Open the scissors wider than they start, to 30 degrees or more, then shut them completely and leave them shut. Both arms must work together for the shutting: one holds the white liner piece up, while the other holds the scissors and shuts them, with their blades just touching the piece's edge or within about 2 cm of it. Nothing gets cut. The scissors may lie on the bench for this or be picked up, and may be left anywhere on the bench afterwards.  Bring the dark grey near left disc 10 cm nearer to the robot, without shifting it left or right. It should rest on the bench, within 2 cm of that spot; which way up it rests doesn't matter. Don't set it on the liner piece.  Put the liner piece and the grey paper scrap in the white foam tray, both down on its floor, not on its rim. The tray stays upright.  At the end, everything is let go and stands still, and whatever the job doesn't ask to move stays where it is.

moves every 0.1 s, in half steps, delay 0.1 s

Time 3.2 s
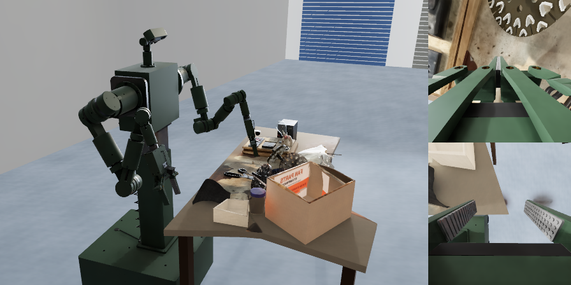C520 R459688599531594487465498406087e411677610 L555705762526597498494500400000e495672801

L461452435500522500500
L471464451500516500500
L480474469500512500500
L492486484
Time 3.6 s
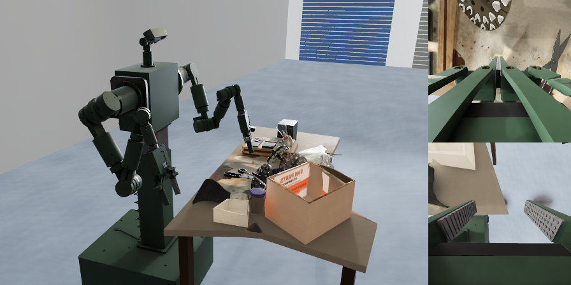C520 R459688599531594487465498406087e411677610 L548696752525597495481500402000e496669794

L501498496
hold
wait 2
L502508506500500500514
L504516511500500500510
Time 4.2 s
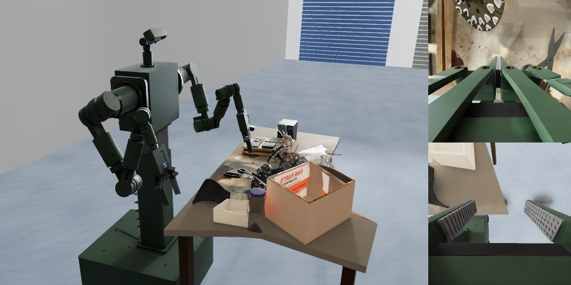C520 R459688599531594487465498406087e411677610 L548697752526597495480500402000e496669794

L502518512500500500509
L501514508
L503512508500500500515
L503514509500500500515
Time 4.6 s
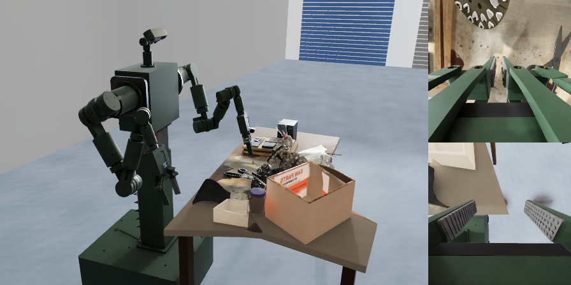C520 R459688599531594487465498406087e411677610 L549700753526597495480500402012e495671796

L503514509500500500512
L503512508
L502510506
L502508506
